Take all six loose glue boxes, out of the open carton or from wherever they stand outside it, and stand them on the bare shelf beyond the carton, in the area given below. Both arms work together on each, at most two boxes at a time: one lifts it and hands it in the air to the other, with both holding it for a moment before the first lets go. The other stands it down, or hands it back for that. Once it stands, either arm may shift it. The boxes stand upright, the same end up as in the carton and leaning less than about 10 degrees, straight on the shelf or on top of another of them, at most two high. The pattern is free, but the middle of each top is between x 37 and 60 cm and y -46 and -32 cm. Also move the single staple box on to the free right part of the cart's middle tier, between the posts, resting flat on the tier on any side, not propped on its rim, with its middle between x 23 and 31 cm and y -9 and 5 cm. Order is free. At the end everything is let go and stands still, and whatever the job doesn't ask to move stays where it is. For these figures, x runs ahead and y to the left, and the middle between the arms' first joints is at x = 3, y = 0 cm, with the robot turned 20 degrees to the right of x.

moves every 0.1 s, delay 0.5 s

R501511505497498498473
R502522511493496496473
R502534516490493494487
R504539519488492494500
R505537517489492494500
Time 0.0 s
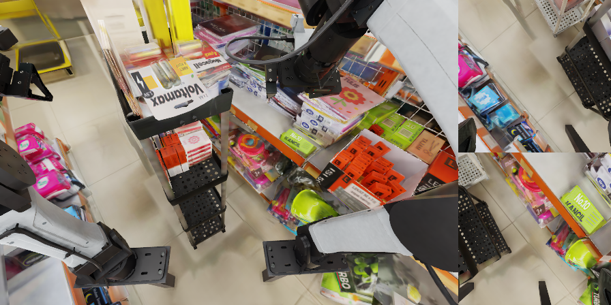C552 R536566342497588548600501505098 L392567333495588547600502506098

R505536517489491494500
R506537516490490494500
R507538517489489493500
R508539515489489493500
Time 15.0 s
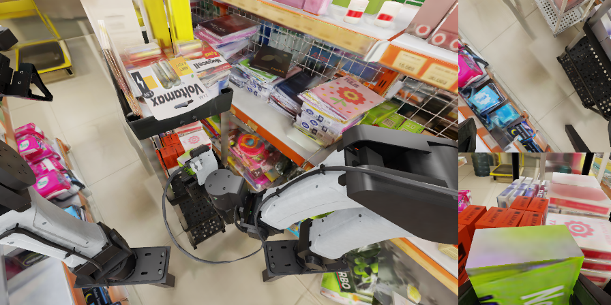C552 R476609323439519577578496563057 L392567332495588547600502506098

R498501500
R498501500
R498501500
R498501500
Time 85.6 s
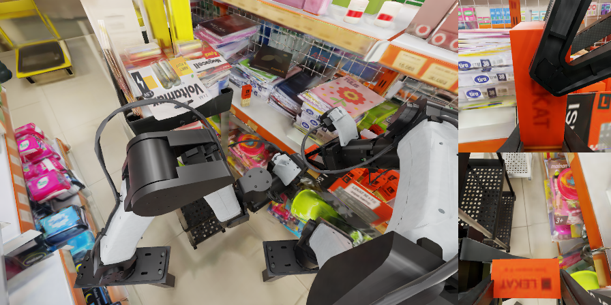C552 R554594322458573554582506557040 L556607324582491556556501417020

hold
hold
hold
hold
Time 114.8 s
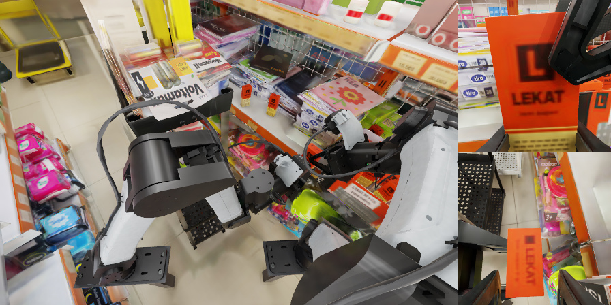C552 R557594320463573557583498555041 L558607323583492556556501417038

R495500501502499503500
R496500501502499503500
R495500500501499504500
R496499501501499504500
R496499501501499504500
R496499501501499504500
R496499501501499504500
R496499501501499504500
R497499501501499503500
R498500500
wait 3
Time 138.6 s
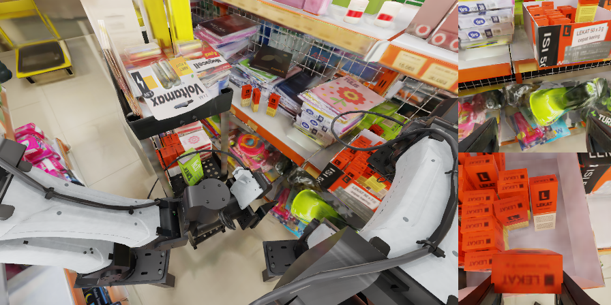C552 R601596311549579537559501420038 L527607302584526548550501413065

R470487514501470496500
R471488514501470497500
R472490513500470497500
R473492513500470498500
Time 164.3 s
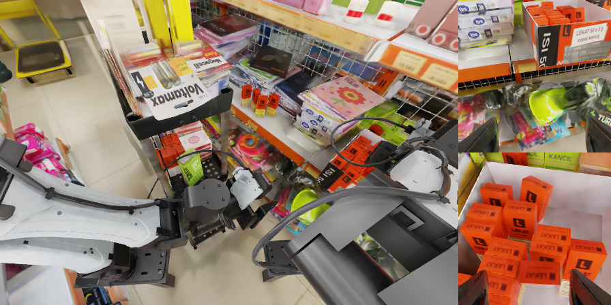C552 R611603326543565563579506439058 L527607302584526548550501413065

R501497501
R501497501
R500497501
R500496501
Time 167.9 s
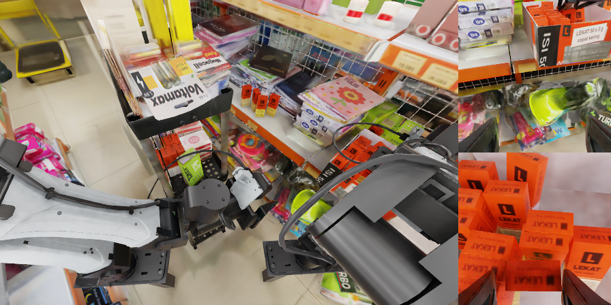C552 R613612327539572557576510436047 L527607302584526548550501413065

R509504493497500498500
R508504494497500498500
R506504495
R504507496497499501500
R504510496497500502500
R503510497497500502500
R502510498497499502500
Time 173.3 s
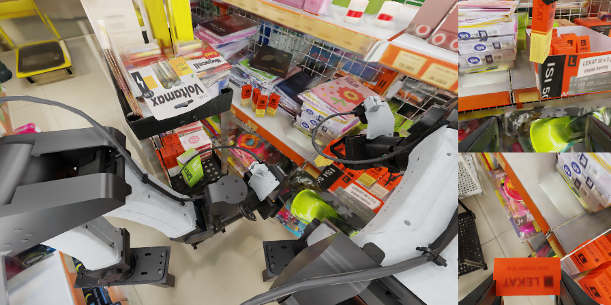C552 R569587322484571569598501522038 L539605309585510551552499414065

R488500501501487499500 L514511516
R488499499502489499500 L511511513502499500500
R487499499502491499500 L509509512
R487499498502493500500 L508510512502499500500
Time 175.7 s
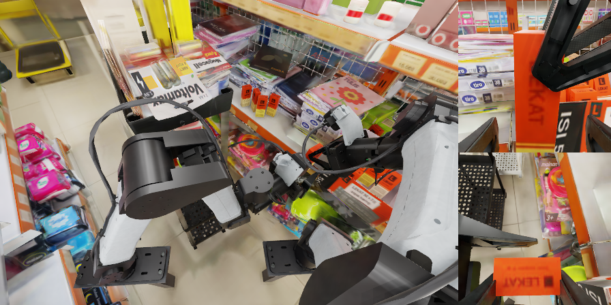C552 R556592321463574557584500555038 L557604322583489555555499417065

hold
L500502501
L500502501
hold
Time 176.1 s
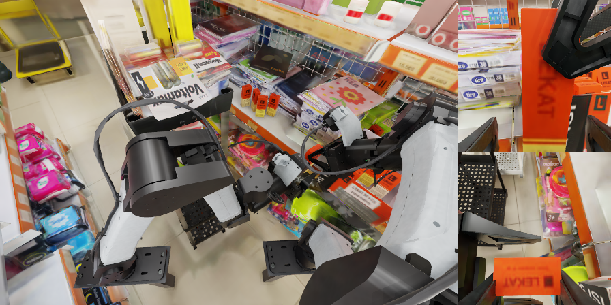C552 R556592320463574556583500555038 L557606323583491555555500417065

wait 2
L500501500500500500495
R500500499 L500500500500500500495
L500499500500500500490
L500499500500500500490
L500499500500500500490
L500498500500500500490
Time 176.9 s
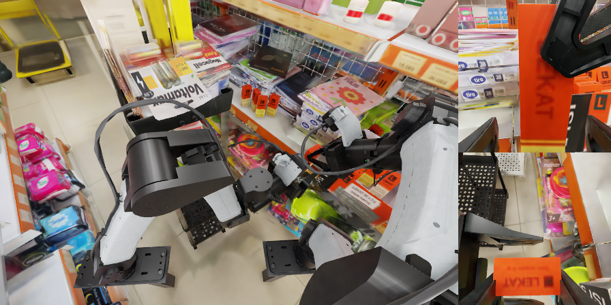C552 R555592320462574556583500556038 L557607323583491555555500417064

L500499499500500500490
L500499500500500500490
L500498500500500500490
L500498500500500500490
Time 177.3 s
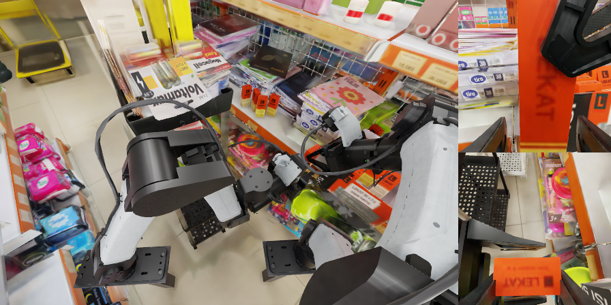C552 R555592320462574556583501556038 L557607323583491555555500417050

L500499500500500500490
L500498500500500500490
L500498500500500500490
L500498499500500500490
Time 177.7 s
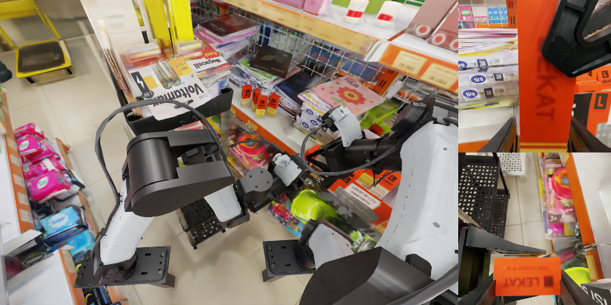C552 R555592320462574556583501556038 L557607323583491555555500417035

L500498499499500499490
L500498499499500499495
L500498499498500498495
L500498499498500498495
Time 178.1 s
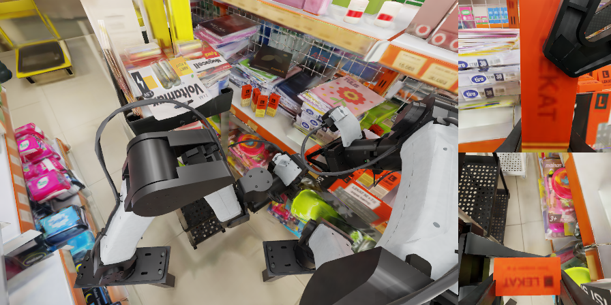C552 R555592320462574556583501556038 L557607323583491555555501417022

L500498499498500498505
hold
hold
hold
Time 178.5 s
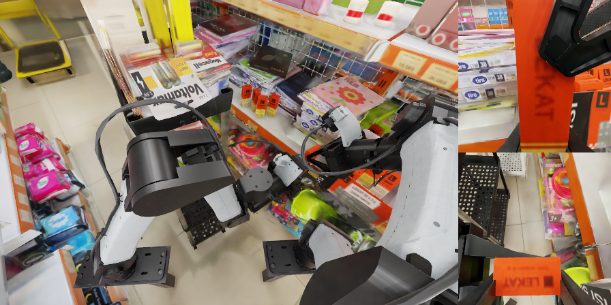C552 R555592320462574556583501556038 L557607323583491555555503417020

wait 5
R500499500500500500522
R500499500500500500522
R500500499500500500513
L499499500503500501500
L499499500503500502500
L500500500503500502500
L500501500503500503500
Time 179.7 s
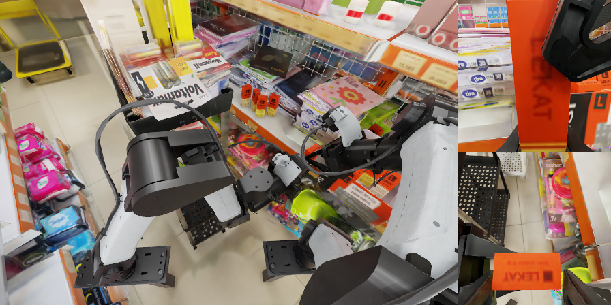C552 R555592320461573556583501556053 L557607323583491555555499416020

L500501500503500503500
R497499502500499502495 L500500500502500502500
R495499504499499504495 L500500500501500501500
R494500505499499504490 L500500500500500500500
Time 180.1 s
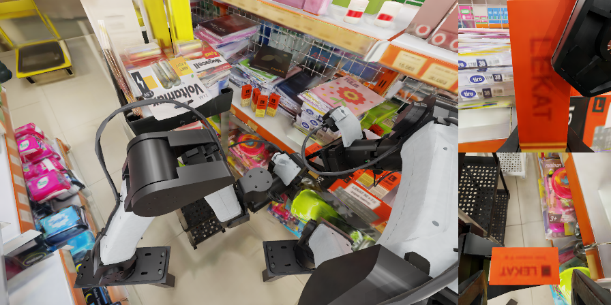C552 R555592320462573556583501556060 L557606323583490555555497416020

R496499504499500503490
R497499503499501502490
R498499502500501502490
R499499502500500501490
R499499502500500501490
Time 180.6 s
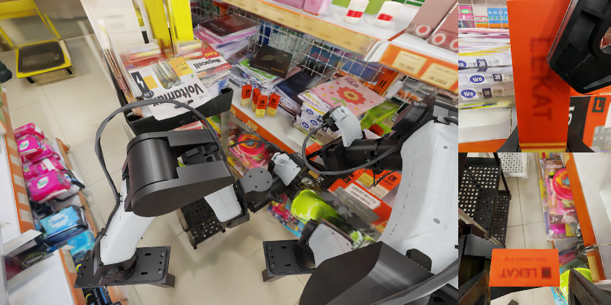C552 R555592320460573555583502556054 L557606323583490555555497416020

R498499502500500501490
R499499502500500501495
R499499502500500501495
R499499502500500501495
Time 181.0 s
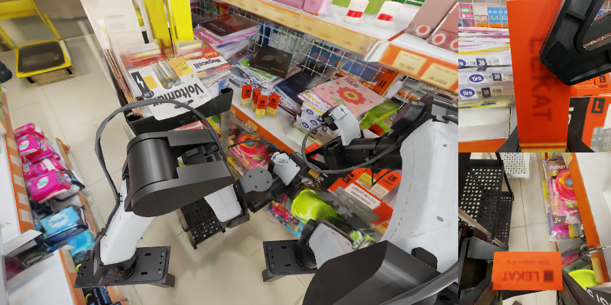C552 R554592321459573555583504556039 L557606323583490555555495416020

R499499502500500501505
R499499502
R499499502
R499499502
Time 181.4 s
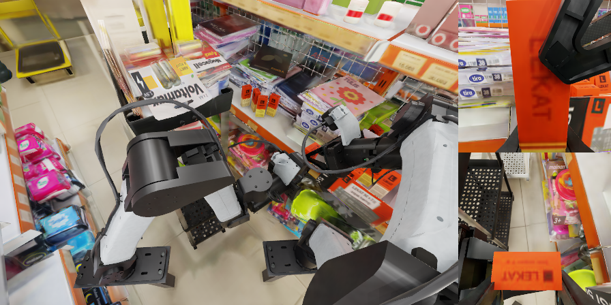C552 R554592321459573555583504556038 L557606323583490555555495416020

hold
hold
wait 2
L500500499501501501540
L500500499501501501540
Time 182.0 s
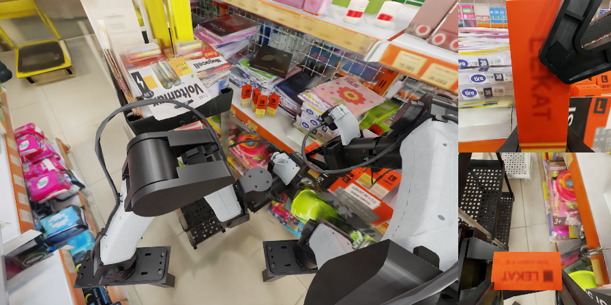C552 R554592321458572555582504557039 L557606324583490555555496417020

L500500499499501500526
L500500499498501499506
L500500499497500498500
L500500500497500498500
L500500500496500498500
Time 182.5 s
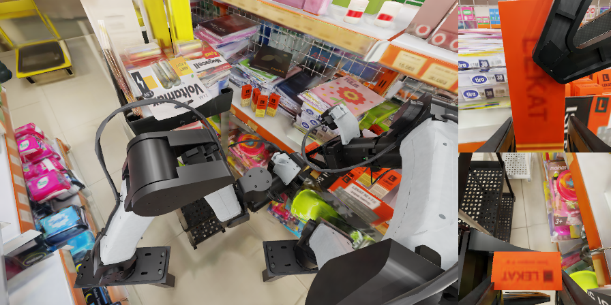C552 R554592321458572555583506556039 L557606323583490555555499417049

L499500501496500498500
R505501509500500498500 L487501492495501501500
R511503519500502498500 L475501483493502505500
R512504518498503499500 L474500482493502505500
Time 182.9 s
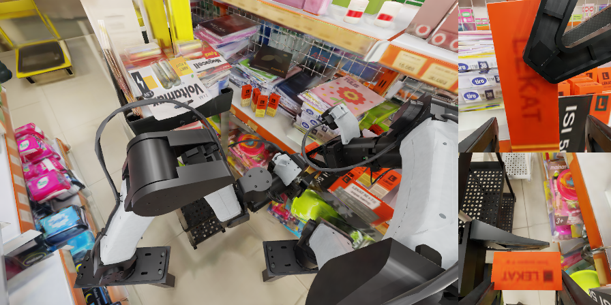C552 R554592321458572555583507555039 L557606323583490555555501417065

R508509520495507500500 L472494479493502504500
R504511526495509499500 L469498474492502506500
R502514526494511500500 L468501473491502507500
R501521526490515502500 L468497474492502505500
R501528528489518503500 L467500474491502506500
R501532528488520503500 L466502474491501506500
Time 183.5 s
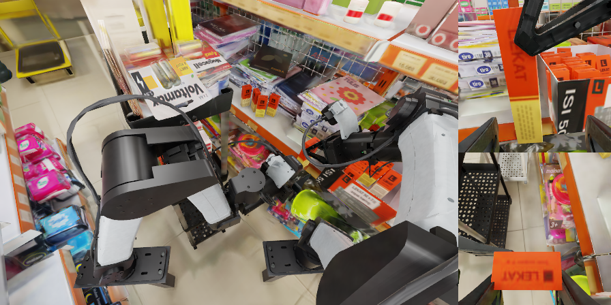C552 R556593327459572556582503557039 L551607320584498555555502416065

R500533528488522503500 L468500476491501505500
R500531530488523503500 L470501478491500504500
R501531531489524502500 L470502479491499504500
R505526519490520501500 L478503485492498501500
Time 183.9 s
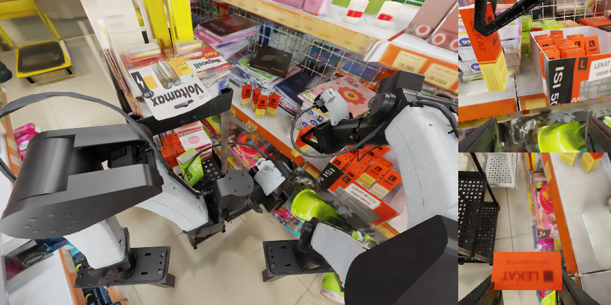C552 R555594339463571560585499553039 L541607312585511552552505415065

R505524520492520500500 L486503494494497499500
R504521527495521500500 L491508499494496499500
R501523532495522500500 L492511499494496500500
R503519535496522499500 L492510500494496500500
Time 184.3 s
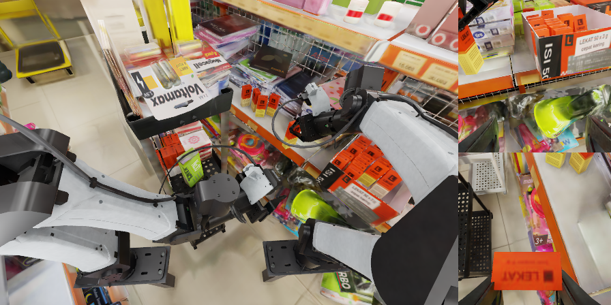C552 R552600352469573561591504542039 L532607304585523548548506412065

R505510540499521498500 L492509500494497500500
R507502545502520498500 L492509500494497500500
R509499532502516498500 L493508500494497499500
R508500531501515498500 L493507500495497499500
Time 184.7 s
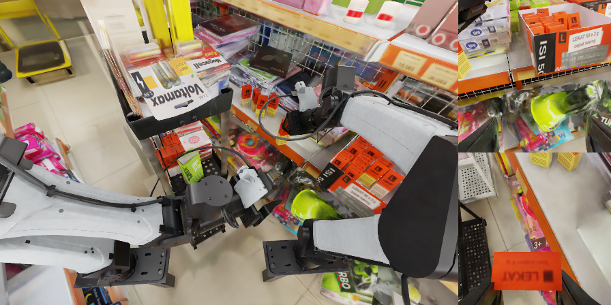C552 R549606361477576561596507528039 L529605302585523547547505412065

R506500537502514497500 L493507500495497499500
R504500546503514497500 L493507500495497499500
R506501532502512497500 L493508500494497499500
R507502531503513498500 L493508500494497499500
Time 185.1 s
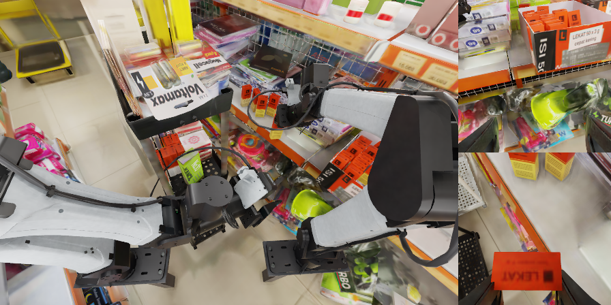C552 R547611373485577562599507515039 L529606302585524547547506412065

R506501534503513497500 L494505500495497499500
R506502534503512497500 L495504500496497499500
R507507527502511497500 L495504500496497499500
R508508523502510498500 L495505500496497499500
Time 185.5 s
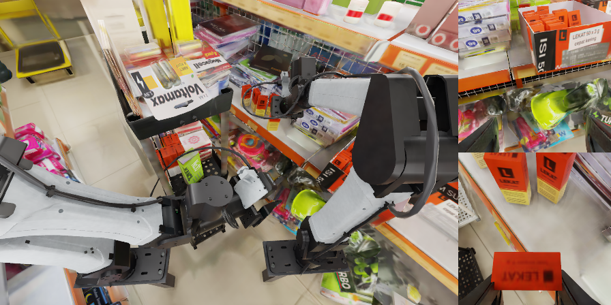C552 R546611384491576564600506506039 L529606302585525547547505412065

R508506517502508498500 L495505500496497499500
R507508512502507498500 L495505500497497499500
R507509509502506498500 L495505500497497499500
R507511508501506497500 L495505500497498499500
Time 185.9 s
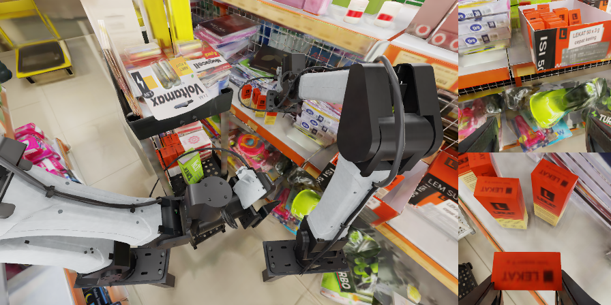C552 R544613394496575566600505500039 L529606302585525547547504412065

R507511504499506497500 L496505500497498499500
R508512503499505497500 L496505500497498499500
R508510503500505498500 L496505500497498500500
R508512502500505498500 L496506500496498500500
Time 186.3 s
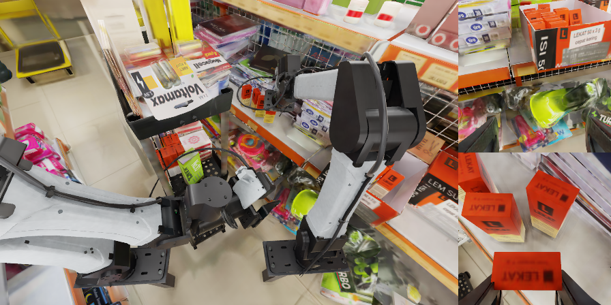C552 R545615398499574568600506496039 L528606302585525547548504412065

R508515500499505498500 L496505500496498500500
R508517498498505498500 L496505500497498500500
R509518497497505498500 L496504500497498499500
R509517495497505497500 L496504500497498499500
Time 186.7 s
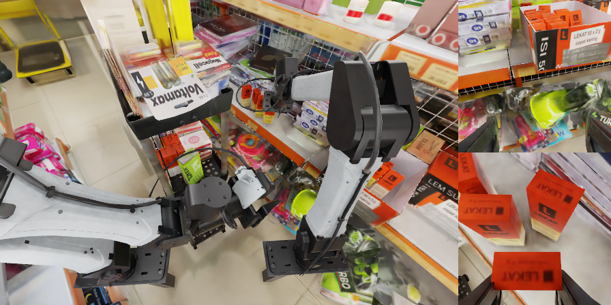C552 R544617400499573568600505495039 L528606302585524547548504412065

R509516495497505497500 L496504500497498499500
R509515495497505497500 L496504500497498499500
R508515495497504498500 L496504500497498499500
R508515495497504498500 L496504500497498499500
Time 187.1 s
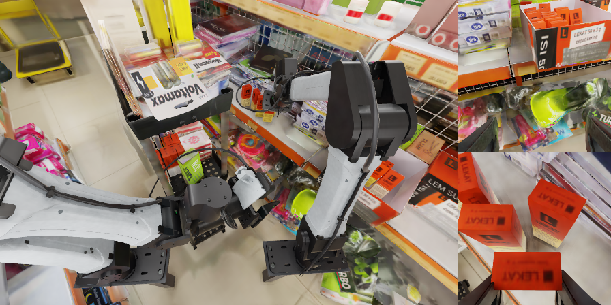C552 R544617401499572570600506495038 L528607302585525547548504412065

R508515495497504498500 L497503500497498499500
R508515495497504498500 L498501500498498499500
R508515495497504498500
R508514495497504498500
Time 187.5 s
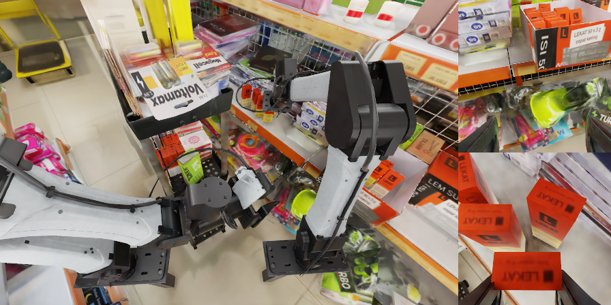C552 R544617401500572570600505495038 L528607302585525547548504412065

R507508497498504498500
R505508497498503498500
R505507497498502498500
R504507497
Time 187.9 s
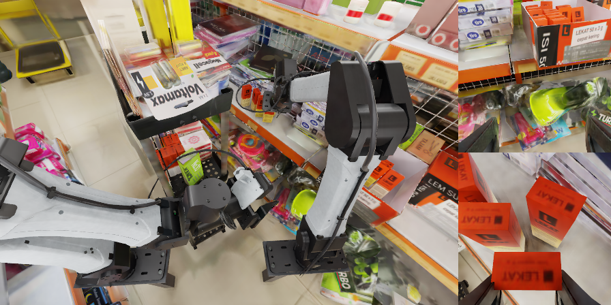C552 R544618401500572569600505494038 L528608302584526548549502413065

R503507496
R503507496
R503507497
R503507496
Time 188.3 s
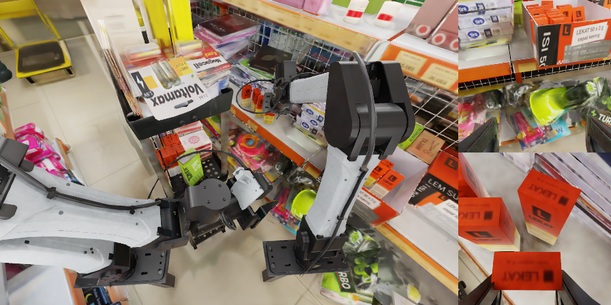C552 R545619401502572569600504492038 L527608302584526548550501413065

R503507497
R503507497
R503507497
R503507497
R503507496
R503507497
R503507497
R501503498499500500524
R499499500500500500524
R499497500500500500513
R499495501
R498483495502499501500
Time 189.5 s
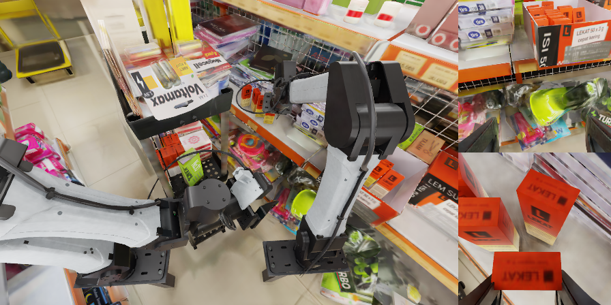C552 R545619401503572569600504492038 L527607302584526548550501413065

R497471490503498502500
R495452478507497504500
R493432471513495506500
R495427460517494507500
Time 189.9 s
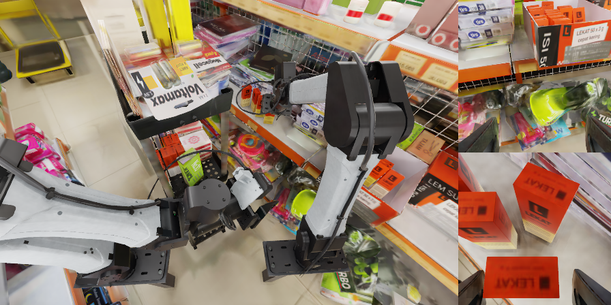C552 R546620400503573568600503492061 L527607302584526548550501413065

R498436452518493508500
R506461453513499506500
R514478459508504504500
R520489463504509502500
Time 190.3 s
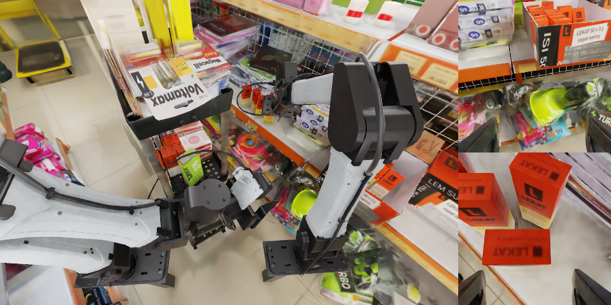C552 R546617395503573568600503492061 L527607302584526548550501413065

R516490476504508502500
R519483476505509501500
R523480472505511500500
R528478466505513500500
